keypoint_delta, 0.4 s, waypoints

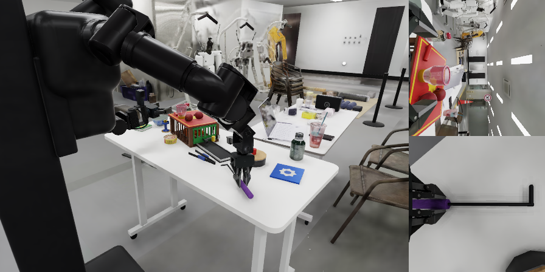R 146 521 843, 3 100 -9, 97 0 25, 20. L -206 335 1332, 71 -12 69, 70 3 -71, 107. Camera 542, 0 36 93, 100 0 0

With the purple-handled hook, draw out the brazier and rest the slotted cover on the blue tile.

R499503500476499495523499507
